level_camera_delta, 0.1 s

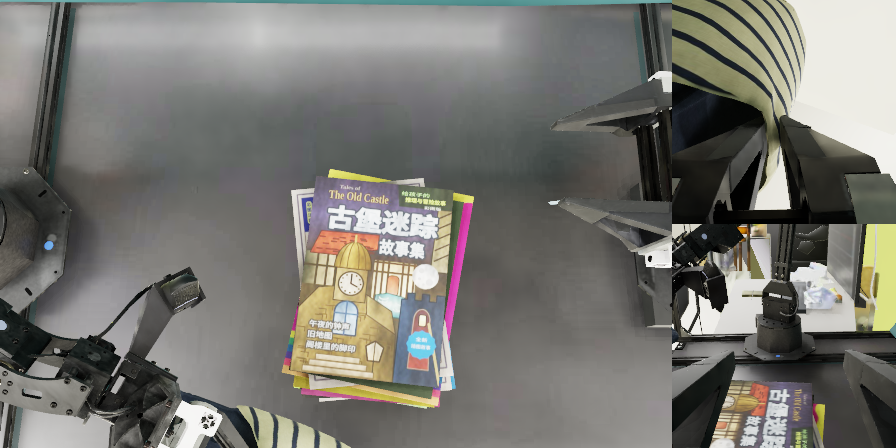R 185 461 170, -99 -13 3, 2 1 100, 61. L -74 531 -73, 83 34 -43, 40 -92 4, 4. Camera 809, -2 97 25, 100 2 0

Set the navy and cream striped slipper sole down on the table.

R500500500 L480535488502495503496
